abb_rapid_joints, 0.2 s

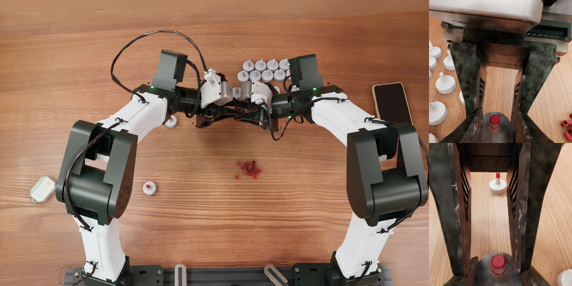R joints 11 116 69 -19 -56 -61, 387 -35 86, 9 87 -49, 100 -9 2, 32. L joints -17 120 73 -10 64 51, 383 -25 115, -2 -92 -39, -100 0 3, 26. Camera 27 9 911, 32 2 -95, -1 -100 -3
T_ROB_R: MoveAbsJ [11.4,116.1,69.5,-18.6,-55.7,-61.4], vmax, fine, tool0;
T_ROB_R: g_MoveTo 31.6;
T_ROB_L: MoveAbsJ [-17.1,119.8,73.3,-10.0,63.6,50.6], vmax, fine, tool0;
T_ROB_L: g_MoveTo 26.4;

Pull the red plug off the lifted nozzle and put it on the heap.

T_ROB_R: MoveAbsJ [11.3,115.9,69.3,-18.8,-55.9,-61.5], vmax, fine, tool0;
T_ROB_R: g_MoveTo 20.4;
T_ROB_L: MoveAbsJ [-17.5,119.7,73.4,-9.2,61.6,49.7], vmax, fine, tool0;
T_ROB_L: g_MoveTo 26.1;
